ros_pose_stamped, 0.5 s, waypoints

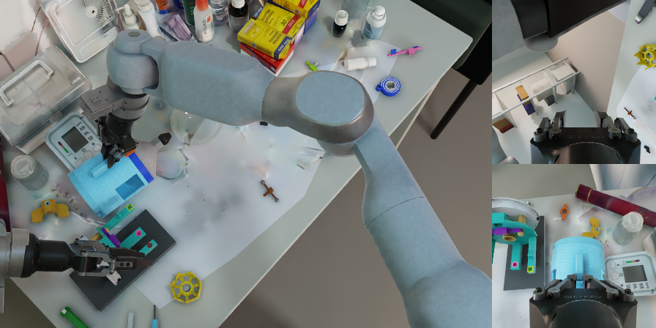R 634 -3 148, -1 43 -90, 100 4 1, 12. L 394 44 277, -49 -76 -43, 59 7 -80, 47. Camera 126 24 1280, 28 -21 -94, -59 -81 0
right_pose: {position: {x: 0.6337, y: -0.0029, z: 0.1481}, orientation: {x: -0.676, y: -0.704, z: -0.154, w: 0.154}}
right_gripper: {position: 0.0119}
left_pose: {position: {x: 0.3941, y: 0.0445, z: 0.2766}, orientation: {x: -0.424, y: -0.732, z: 0.532, w: 0.027}}
left_gripper: {position: 0.0471}

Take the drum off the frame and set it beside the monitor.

right_pose: {position: {x: 0.6330, y: -0.0045, z: 0.1346}, orientation: {x: -0.677, y: -0.703, z: -0.153, w: 0.155}}
right_gripper: {position: 0.0000}
left_pose: {position: {x: 0.4325, y: 0.0455, z: 0.2526}, orientation: {x: -0.597, y: -0.748, z: 0.286, w: 0.048}}
left_gripper: {position: 0.0388}
